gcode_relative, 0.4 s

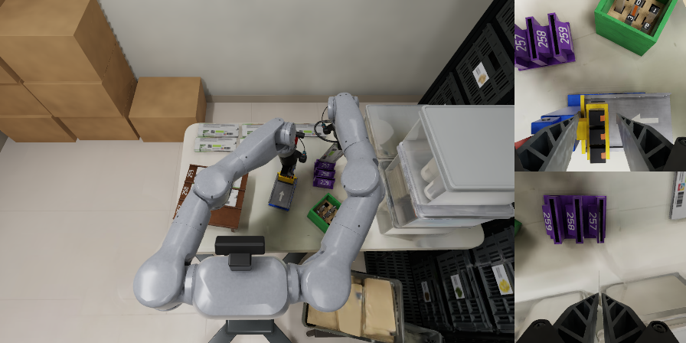R 570 -398 235, 7 -27 -96, 98 -17 12, 2. L 469 -186 182, -8 -28 -96, -95 32 -2, 35. Camera -91 -32 1212, 48 -1 -88, -1 -100 1

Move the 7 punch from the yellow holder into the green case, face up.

T1 G91 G1 X0.7 Y3.8 Z-2.4 A-1.4 B0.5 C0.1 S0.0
T2 G91 G1 X0.0 Y0.0 Z0.0 A0.0 B0.0 C0.0 S34.2
